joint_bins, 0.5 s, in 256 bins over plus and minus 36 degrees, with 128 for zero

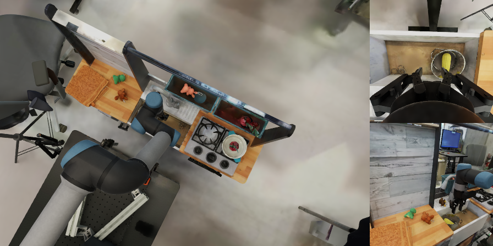R joints -181 5 53 -141 -90 -184, 703 114 163, -13 0 -99, -5 100 0, 55. Camera 595 -127 1615, 10 6 -99, 48 -88 0

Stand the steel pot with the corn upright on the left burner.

128 128 128 128 128 128 155
